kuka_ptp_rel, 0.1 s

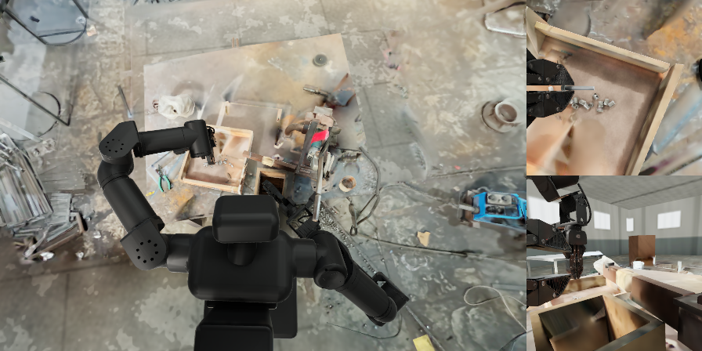R joints 42 -47 17 -138 -107 0 5, 290 -55 204, 70 70 -16, -12 -11 -99, 32. L joints -99 40 -113 -106 -122 -65 29, 415 208 123, -4 -1 -100, 97 24 -4, 9. Camera 1 -44 1254, 30 1 -95, 6 -100 1

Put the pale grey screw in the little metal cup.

R: PTP_REL {A1 -1.48, A2 1.18, A3 1.24, A4 0.05, A5 0.71, A6 0.00, A7 -2.18}
R: GRIP(33.6)
L: PTP_REL {A1 1.60, A2 -0.59, A3 2.94, A4 2.58, A5 4.40, A6 -2.86, A7 -3.40}
L: GRIP(0.0)
